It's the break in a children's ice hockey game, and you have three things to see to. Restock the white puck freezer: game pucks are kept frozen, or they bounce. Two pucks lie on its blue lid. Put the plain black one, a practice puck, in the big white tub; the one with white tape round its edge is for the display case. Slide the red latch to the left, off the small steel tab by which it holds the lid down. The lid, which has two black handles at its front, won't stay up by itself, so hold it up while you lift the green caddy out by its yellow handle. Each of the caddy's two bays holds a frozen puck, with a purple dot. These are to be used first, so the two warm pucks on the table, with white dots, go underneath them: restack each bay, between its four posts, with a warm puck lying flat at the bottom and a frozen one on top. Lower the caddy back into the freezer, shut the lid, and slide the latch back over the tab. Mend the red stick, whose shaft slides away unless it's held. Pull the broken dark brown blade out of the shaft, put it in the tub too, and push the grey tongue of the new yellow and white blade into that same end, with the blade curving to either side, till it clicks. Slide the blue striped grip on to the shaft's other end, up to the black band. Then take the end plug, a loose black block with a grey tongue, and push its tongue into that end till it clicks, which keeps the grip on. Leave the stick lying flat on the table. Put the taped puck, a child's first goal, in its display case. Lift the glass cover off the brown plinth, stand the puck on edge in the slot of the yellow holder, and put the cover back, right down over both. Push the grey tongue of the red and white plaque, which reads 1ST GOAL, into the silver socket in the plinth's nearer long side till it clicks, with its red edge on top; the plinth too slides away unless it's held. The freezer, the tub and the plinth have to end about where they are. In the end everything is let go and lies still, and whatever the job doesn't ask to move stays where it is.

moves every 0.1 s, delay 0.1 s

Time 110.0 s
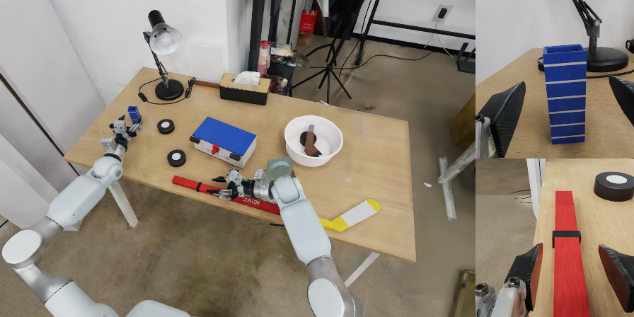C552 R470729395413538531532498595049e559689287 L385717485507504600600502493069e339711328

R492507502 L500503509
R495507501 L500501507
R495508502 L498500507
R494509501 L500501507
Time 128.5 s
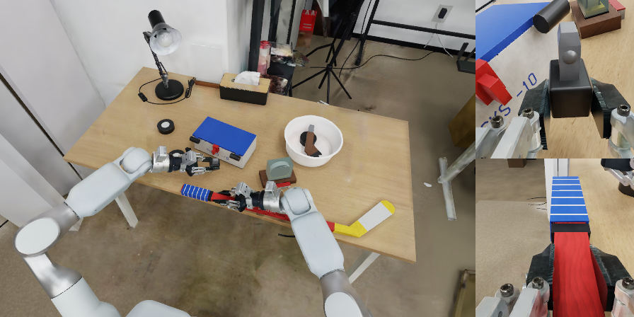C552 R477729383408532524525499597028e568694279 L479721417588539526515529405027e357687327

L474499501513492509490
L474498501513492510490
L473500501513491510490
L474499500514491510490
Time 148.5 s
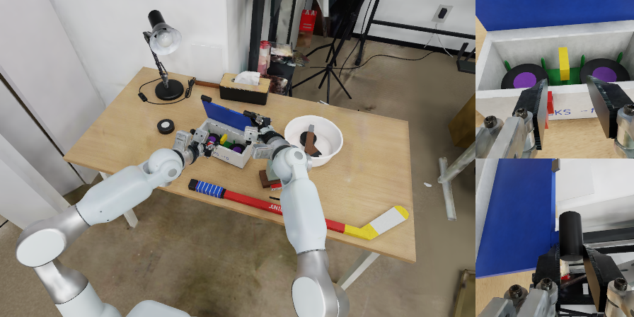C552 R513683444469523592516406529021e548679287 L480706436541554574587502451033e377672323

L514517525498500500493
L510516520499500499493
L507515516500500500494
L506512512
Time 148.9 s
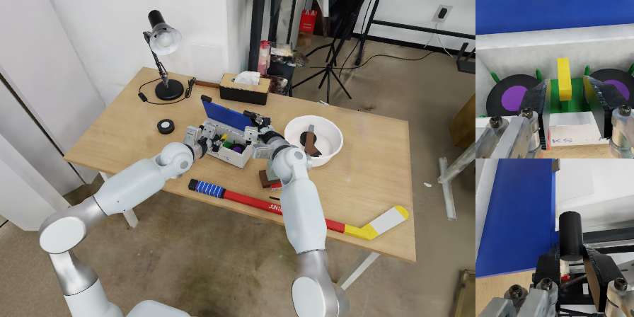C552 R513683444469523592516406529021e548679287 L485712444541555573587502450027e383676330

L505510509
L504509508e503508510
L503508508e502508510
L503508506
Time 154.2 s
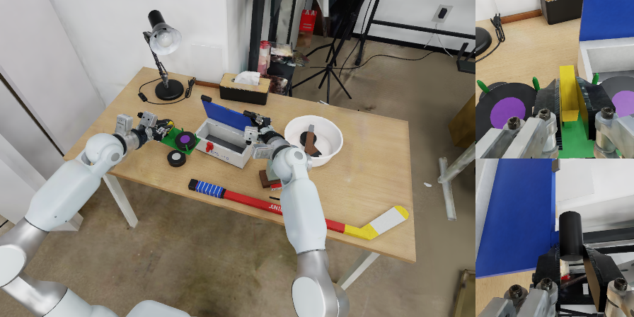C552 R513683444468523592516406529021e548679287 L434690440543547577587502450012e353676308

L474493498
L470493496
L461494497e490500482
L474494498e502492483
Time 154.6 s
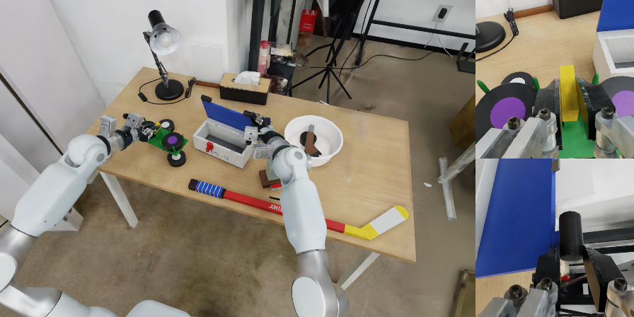C552 R513683444468523592516406529021e548679287 L422690439543548576587501450012e350675302

L474492498
L468492497501499500490
L459492498e493501486
L473491499e503493486
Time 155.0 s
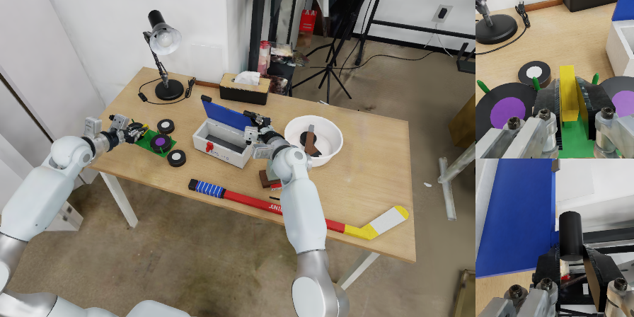C552 R513683444468523592516406529021e548679287 L411691438543548576587502450012e348675297

L473492499
L469495497
L459497499500499499490e495501489
L473495499e506492490
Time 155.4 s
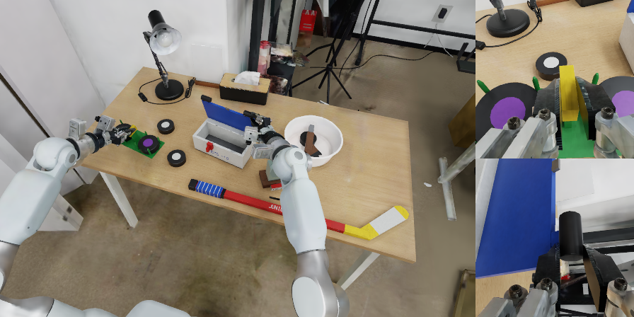C552 R513683444468523592516406529021e548679287 L399693438543549576587501450012e347675293

L482504500500499500490
L487518500499500501490
L484530500e502497496
L492531501498500501490e508493497
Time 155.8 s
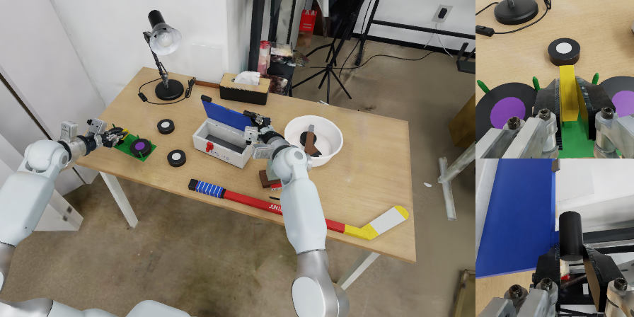C552 R513683444468523592516406529021e548679287 L393700438542551575587502451012e347674292

L497531500497500502490
L502531501497500501490
L500522501e510493502
L500520501e511492501
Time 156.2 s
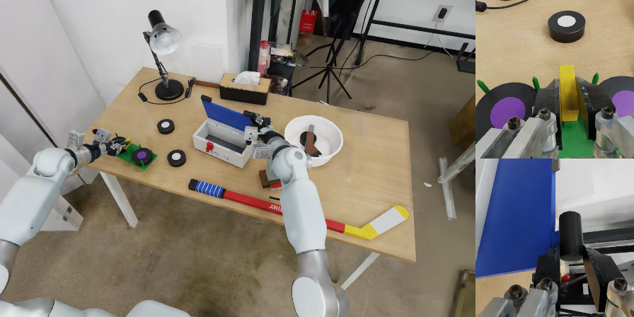C552 R513683444468523592516406529021e548679287 L392714439541555573587501451012e349673292

L500523501
L500520500
L500511499
L500502499499500500517e507495500
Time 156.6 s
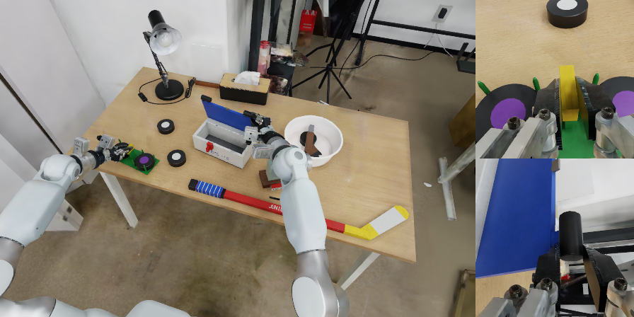C552 R513683444468523592516406529021e548679287 L392719439540554574587502451012e351672293

L500502499499500500517e507495500
L499501499499500501514
L498499500
hold
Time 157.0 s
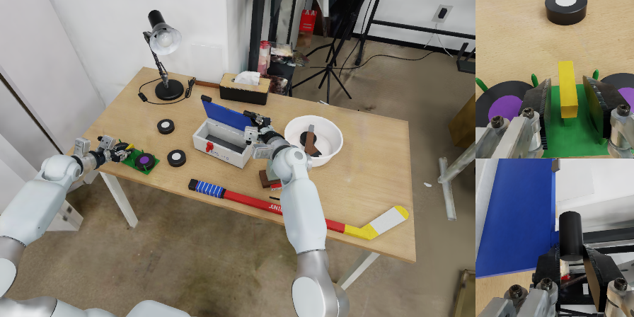C552 R513683444468523592516406529021e548679287 L393721439540555573587502450027e352671292

L499498501
L499498500
L492487487
L485475474
L476484484504502498540
L474503499506503496540
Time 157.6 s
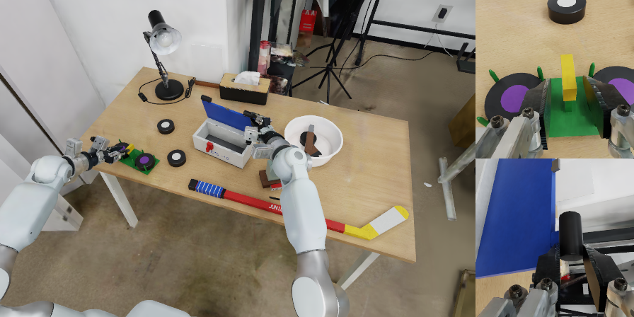C552 R513683444468523592516406529021e548679287 L388713433542553574586503449037e350672288

L473518505504502495540e482515502
L481511504504502497531e489510502
L485507505504502498520
L488507505503501498510
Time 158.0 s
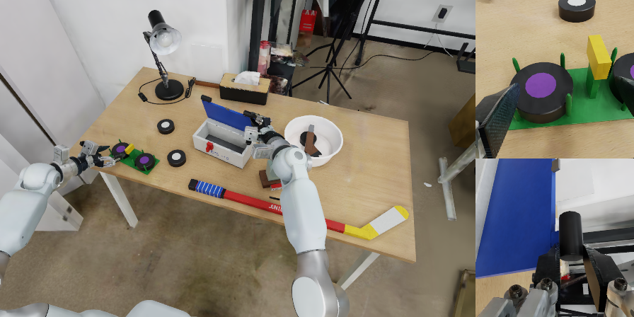C552 R513683444468523592516406529021e548679287 L378720435547547575584502446086e344676287

L490505504
L492504503501501499500
L493503503502501499500
L493505503
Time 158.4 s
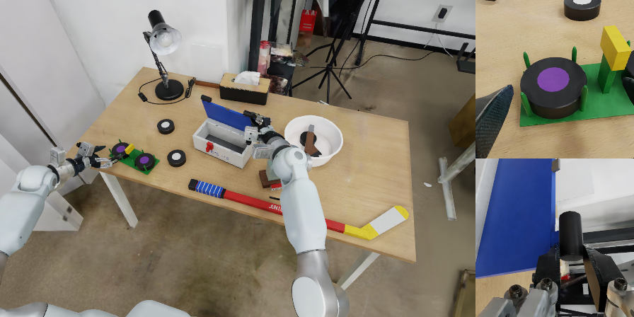C552 R513683444468523592516406529021e548679287 L376722436548545576584502446087e341679288

L494505502501501499500
L493504502
L494504502
L498501502
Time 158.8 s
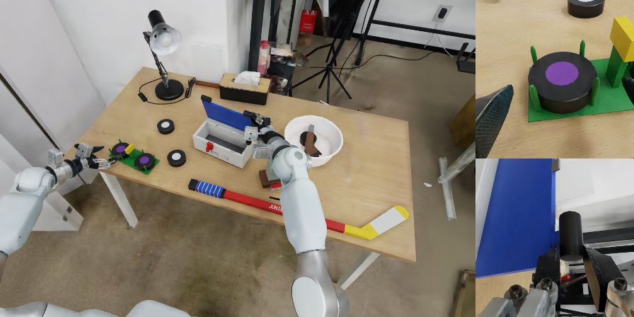C552 R513683444468523592516406529021e548679287 L373723437549544576583502445087e340681289

Le496505500
Le496505499
hold
L500497500
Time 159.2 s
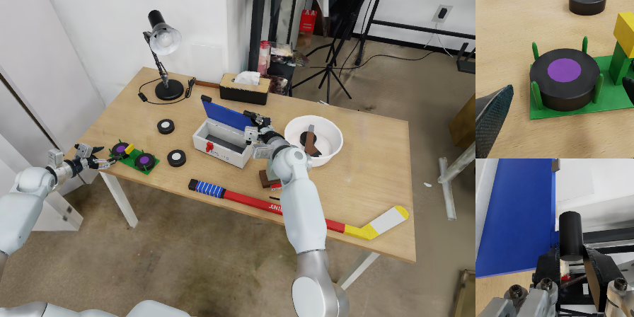C552 R513683444468523592516406529021e548679287 L373724437549544575583502445087e339682289

hold
hold
hold
hold
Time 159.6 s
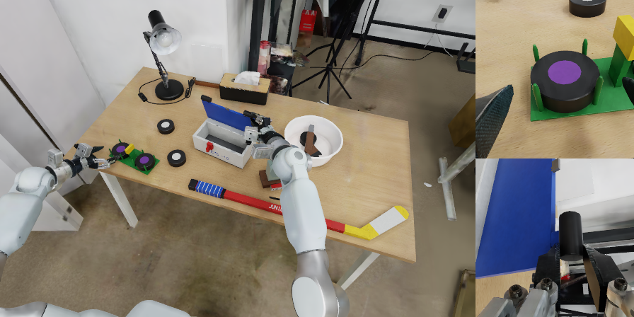C552 R513683444468523592516406529021e548679287 L373723437549544575583502445087e339682290

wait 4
L504509507
L508516513
L509521513
L508516511
L505509507
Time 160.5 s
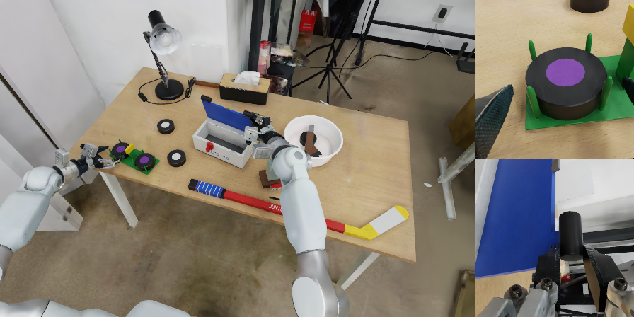C552 R513683444468523592516406529021e548679287 L376729442549544576583502445087e338684294

L504507506e497506506
L503507507e497506506
L503508506
L503507505
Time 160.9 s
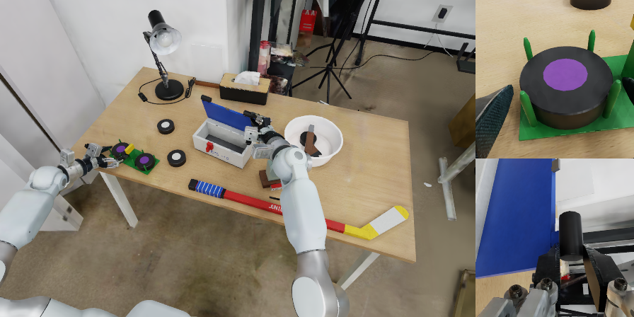C552 R513683444468523592516406529021e548679287 L378731444549544575583502445087e338685297

L503506505
L503506505
L503506506
L502504504
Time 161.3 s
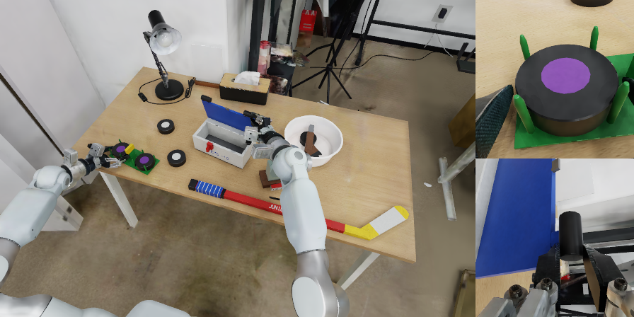C552 R513683444468523592516406529021e548679287 L379733446549544576583502445087e338686299

L500503501500500499460
L499501501501500499460
L500501500500500500460
L500501500500500500460
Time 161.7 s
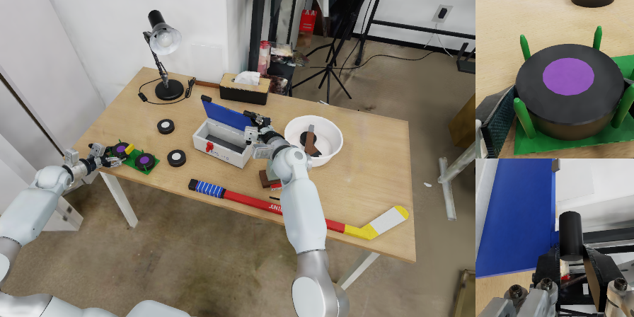C552 R513683444468523592516406529021e548679287 L379733446549543576583502445076e338686299

L500501500500500500460
L500501500500500500460
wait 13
L500491500
L500480500
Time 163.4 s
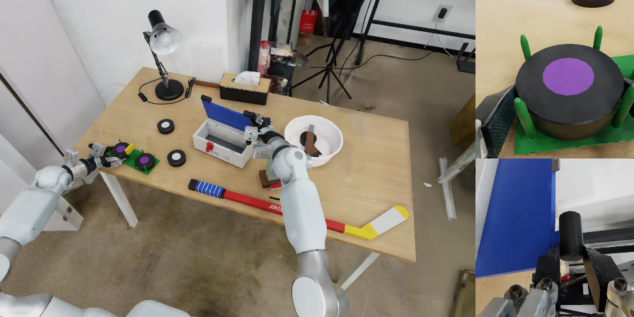C552 R513683444468523592516406529021e548679287 L379733446549543576583501445076e339685299

L500464500
L500450501
L506445508502496500490
L511448514502493500490e514486501
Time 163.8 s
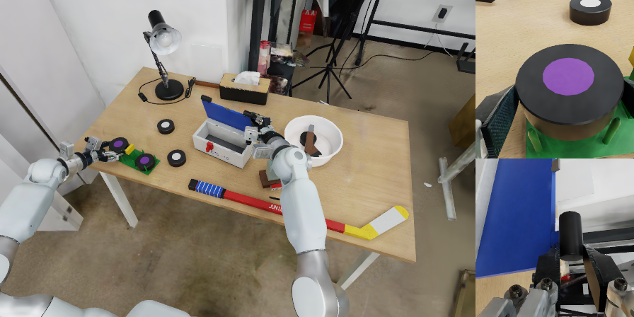C552 R513683444468523592516406529021e548679287 L380719447547544576585500447076e342681299

L521468520502490501490e516487507
L524488524501487500490
L526501519500490500490
L527502519500490500490
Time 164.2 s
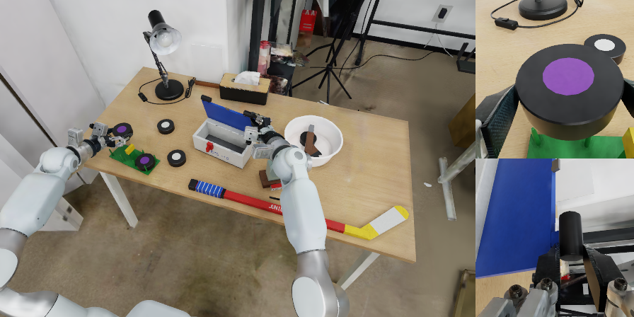C552 R513683444468523592516406529021e548679287 L388712455534543584592501461076e350676302

L526499522500487500490
L528498518500490501490
L527498520500489501490
L525499524501487500490
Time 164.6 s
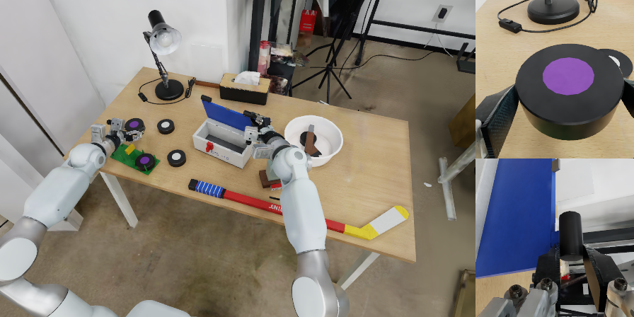C552 R513683444468523592516406529021e548679287 L396713464518544588598501480076e360672309

L526497521501490501490e520503525
L523496521501489501490e516508528
L525495524501487499490
L527495521501489499490
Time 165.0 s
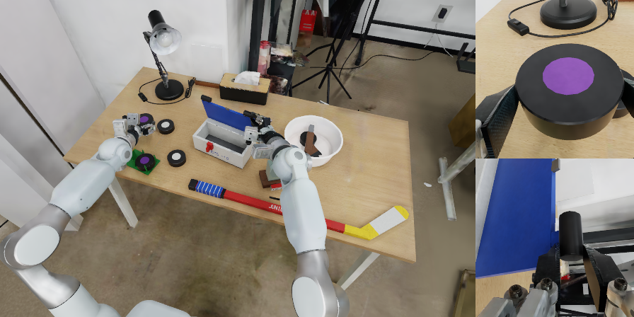C552 R513683444468523592516406529021e548679287 L407714473500544590600502499076e372674322

L525497522501489500490e526513532
L521499524501487500490e525520536
L525503522501489499490
L517506514501494499490
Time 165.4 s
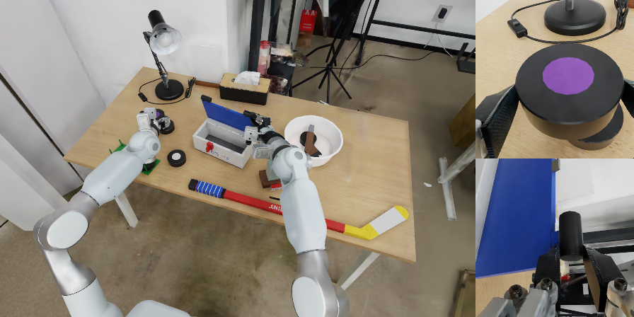C552 R513683444468523592516406529021e548679287 L415716480486544589599502514076e380678331

L506509508e497516515
L499511504501498500490e486518513
L502512503
L506509502
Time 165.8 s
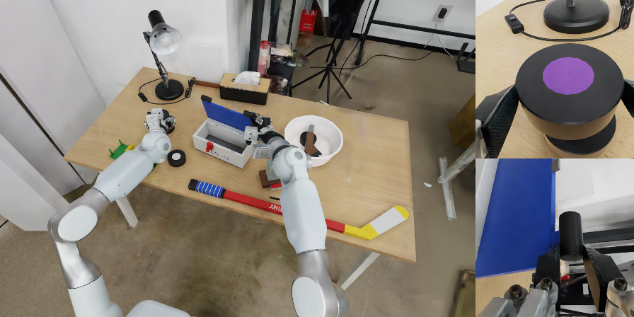C552 R513683444468523592516406529021e548679287 L416720483484543589598502517076e382683337

L503505501
L502504501e488515509
L502505501501499499490e486519511
L502509502
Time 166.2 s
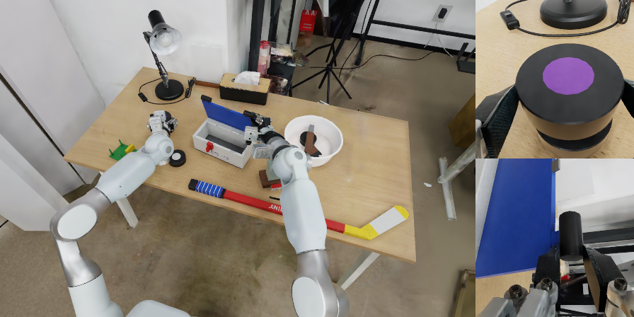C552 R513683444468523592516406529021e548679287 L416723483483543589598502518076e380686339

L504505501
L502500501
L501497501e496506503
L501497501e496506503
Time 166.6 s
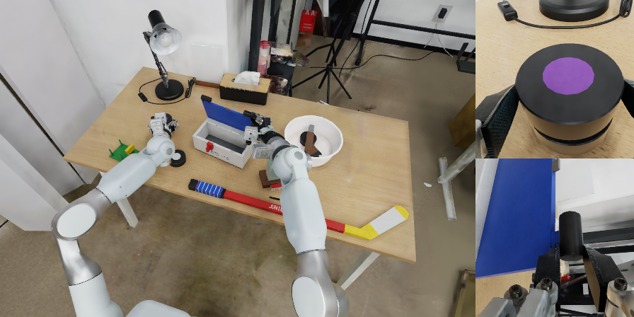C552 R513683444468523592516406529021e548679287 L418725483483543589598502518076e379689341

L500498501
L499497501
L500496500
L500496500
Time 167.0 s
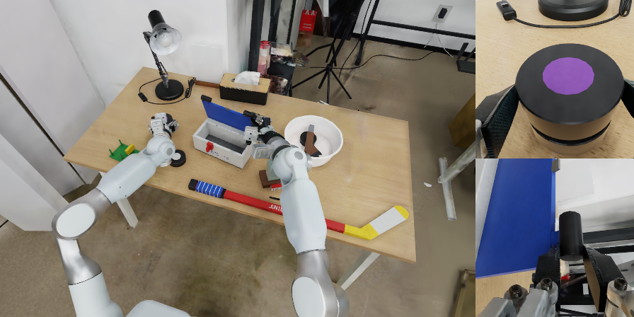C552 R513683444468523592516406529021e548679287 L417726483483543589598502518076e378690342

L500497500
L499498500
hold
hold
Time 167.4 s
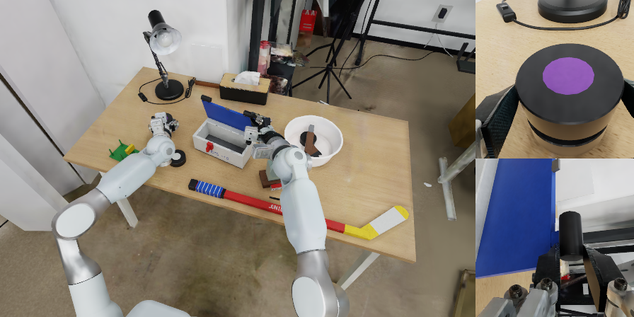C552 R513683444468523592516406529021e548679287 L417725483483543589598501518076e378690342

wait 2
L500507500
L500513500
L501516500
L501514499e495511506
L501508500499500501514e495510505
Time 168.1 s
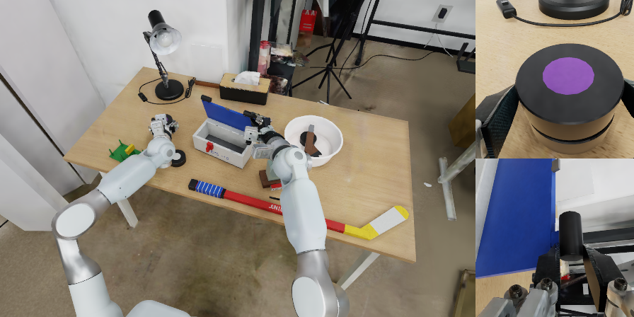C552 R513683444468523592516406529021e548679287 L417727483483542589598501518076e377692342

L502506499499500500513
L503503500499501500511
L502503500
L502503500
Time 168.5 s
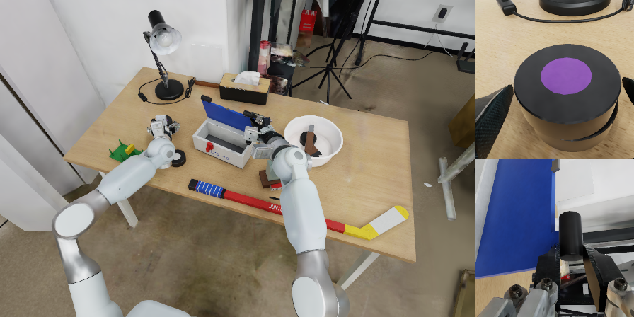C552 R513683444468523592516406529021e548679287 L417728483483543589598502518087e376693343

L501502500
L501502500
L501507500
L501511500
L501512500
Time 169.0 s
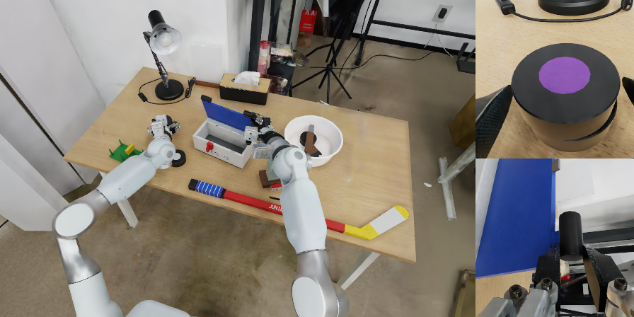C552 R513683444468523592516406529021e548679287 L417730483483543589598501518087e376694344

L500511500
L500510500
L500510500e496509504
L500510500e496510505
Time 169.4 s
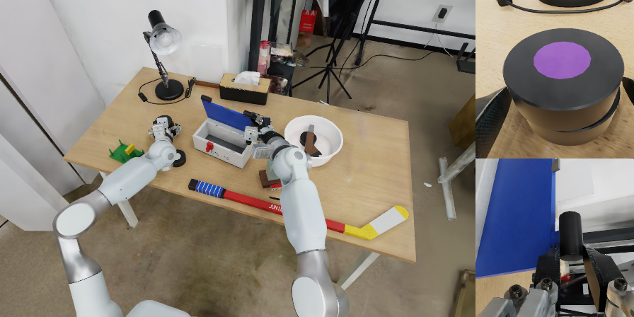C552 R513683444468523592516406529021e548679287 L418733484483543589598501518087e375696344

L500508500
L500503499500500500460
L500500499500499500460
L500501499500500500460
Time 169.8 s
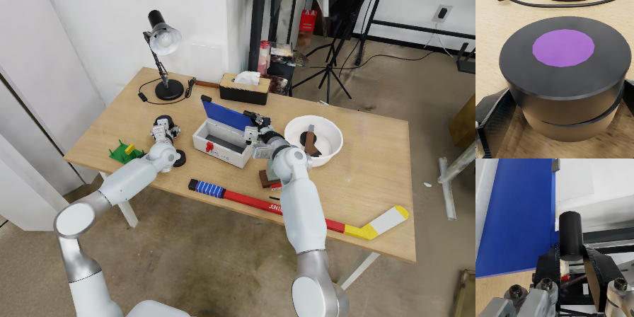C552 R513683444468523592516406529021e548679287 L417735484483543589598501518076e374697345

L501501500500500500460
L501501500500500500460
L500501500500500500460
hold
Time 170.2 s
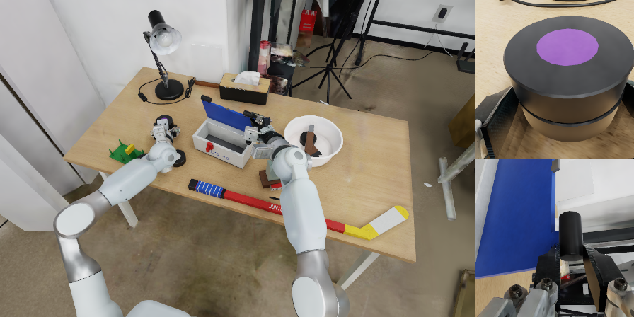C552 R513683444468523592516406529021e548679287 L417735484483543589598501518076e375697345

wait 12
L501494500
L501488500
L500466500
L500444500
L490433494503504499490
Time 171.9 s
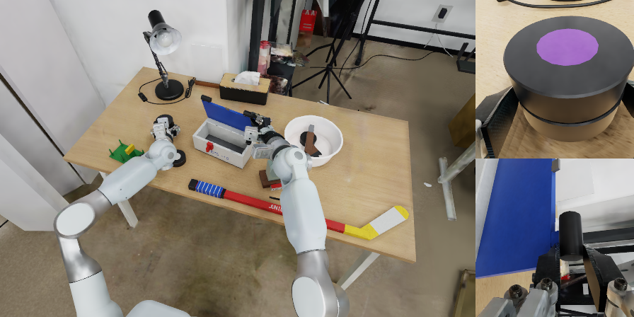C552 R513683444468523592516406529021e548679287 L418727483483545588598503517076e373695343

L480440485502509499490
L469465479501511499490e448499472
L472483476502513499490e444507470
L480496477501513499490
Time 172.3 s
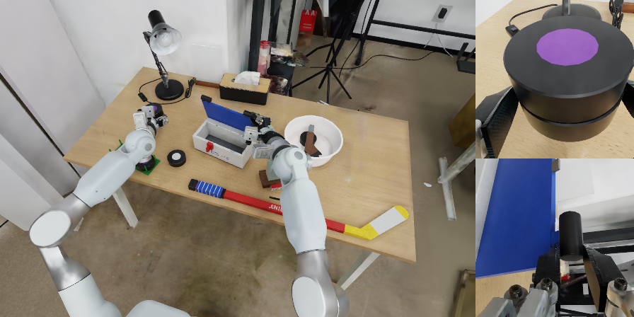C552 R513683444468523592516406529021e548679287 L408713475500543590600501500076e358694333

L480495476501513500490
L478494475501514500490
L476495478501511499490
L477495478501511499490e471508470
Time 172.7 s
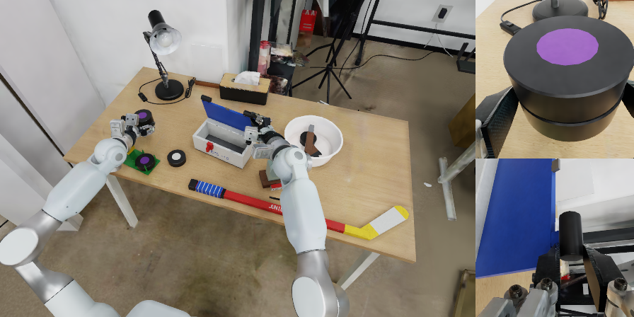C552 R513683444468523592516406529021e548679287 L400713467514543589599502484076e343699323

L478494475501514500490e472508468
L474493478501511500490
L473494479501511499490
L476494476501513499490
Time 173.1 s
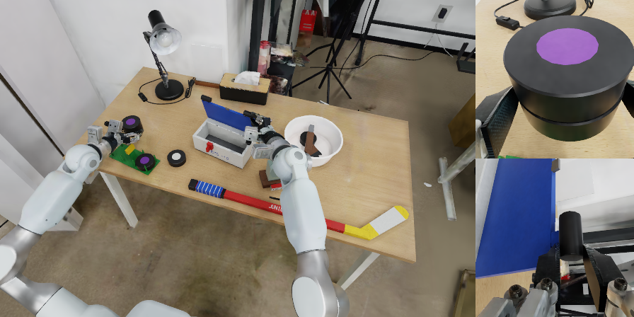C552 R513683444468523592516406529021e548679287 L393714458531544584593503464076e333704313

L474493479501511498490e484507476
L474495481502510499490
L475496483502509499490
L476498485501507498490e492504485
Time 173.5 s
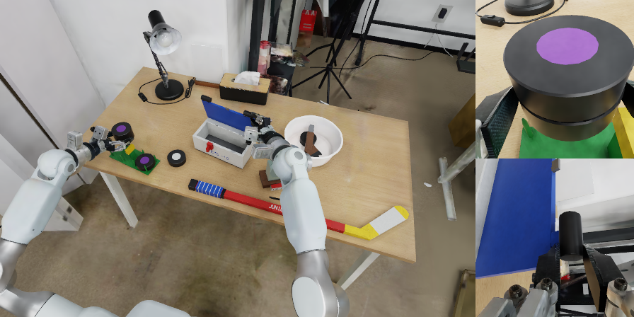C552 R513683444468523592516406529021e548679287 L384715449545543578586502449076e327708306

L482496489501505499490e497495488
L489499496
L495503500
L497506500
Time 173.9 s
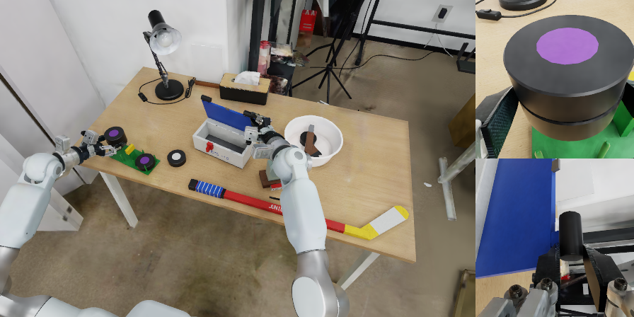C552 R513683444468523592516406529021e548679287 L380717446549543576584501445076e325708302

L498505500e503488494
L499502500e505481492
L498502499
L499502499
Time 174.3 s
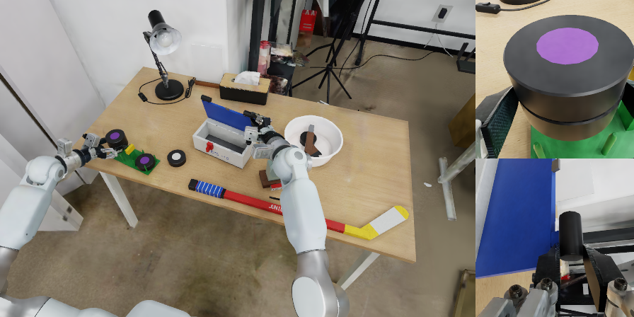C552 R513683444468523592516406529021e548679287 L379720446549543576584501445076e326706300

L499502500e504489496
L498499500e504488496
L498496499
L499494500
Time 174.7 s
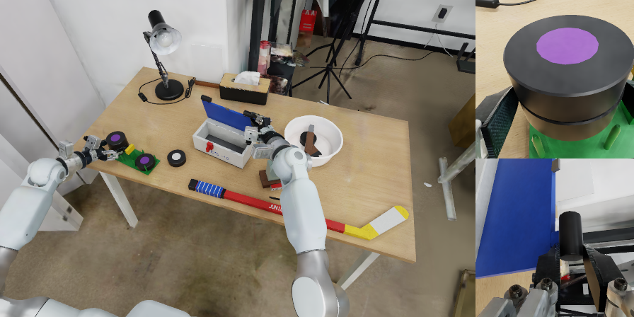C552 R513683444468523592516406529021e548679287 L379723446549543576584501446076e327704299

L500494500
L500494500
L499495500
L499497500
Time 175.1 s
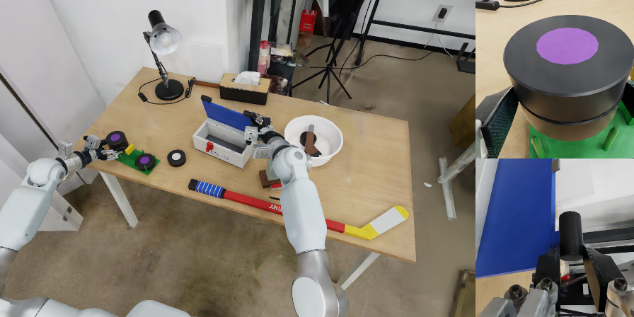C552 R513683444468523592516406529021e548679287 L379722446549542576584501445076e327703299

L499498501
hold
hold
hold
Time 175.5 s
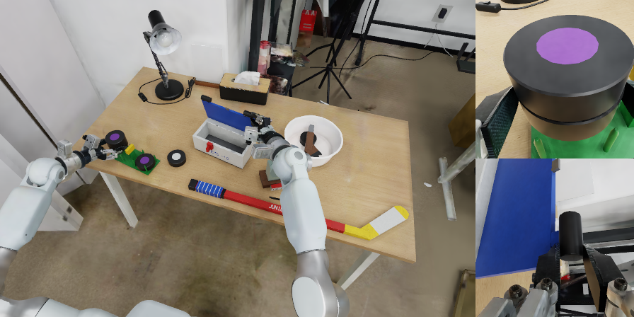C552 R513683444468523592516406529021e548679287 L379721446549542576584502446076e327703299

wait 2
L502503499
L503506498
L503510498e504491497
L501512499e506487497
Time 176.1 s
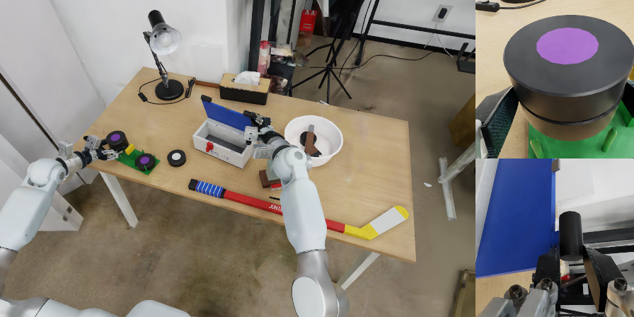C552 R513683444468523592516406529021e548679287 L380723446549541577584501446076e327703299

L499514499
L500514499
L501515499
L501514499e502496499
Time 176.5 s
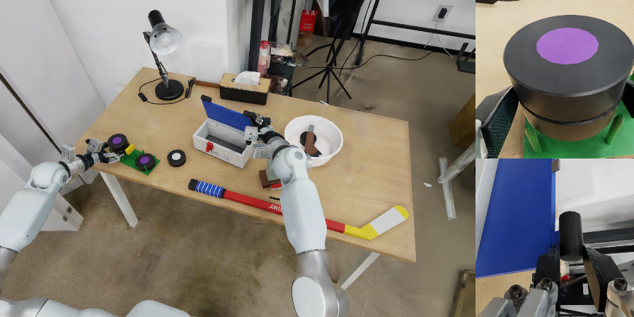C552 R513683444468523592516406529021e548679287 L380728446549542577584501446076e328701298

L500512499e504493499
L500509499
L501507499
L501508499
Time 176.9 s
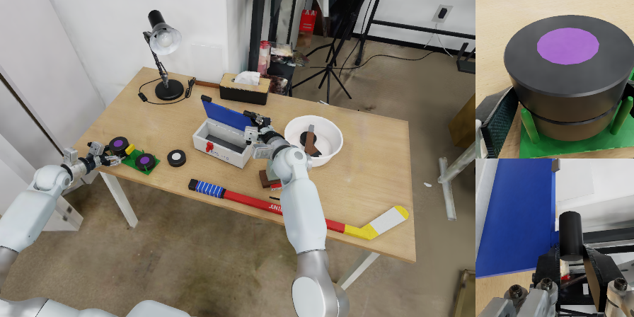C552 R513683444468523592516406529021e548679287 L380731446549542576584502445076e328700298

L500510499
L500510499e502497500
L500506499e503495500
L501503499
